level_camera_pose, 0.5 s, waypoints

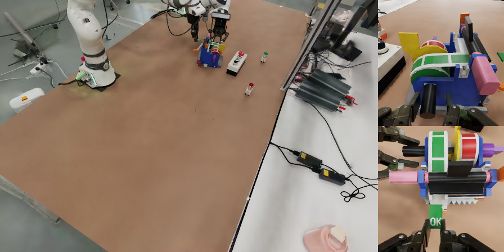R 94 732 1245, 21 98 -4, -17 -1 -99, 19. L 233 778 1270, -16 56 -81, -98 -1 19, 40. Camera 863, 5 80 60, 100 -6 0
R523683561521598496483499401019 L558694567484556419402499519040

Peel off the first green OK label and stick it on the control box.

R531663554518598497505496400000 L559694567484556419402500519040
